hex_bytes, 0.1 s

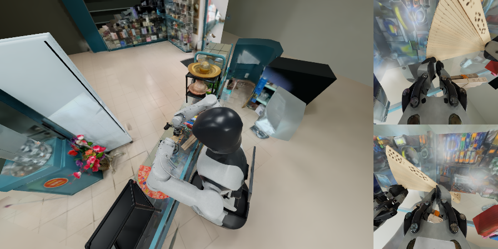R -122 1009 606, -18 98 -11, 39 18 90, 0. L -135 1031 483, 8 94 34, 40 -35 85, 0. Camera 1041, -1 80 60, 100 1 0

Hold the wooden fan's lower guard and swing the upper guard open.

83B82480A8078017FCFFF800800800800800800FFF
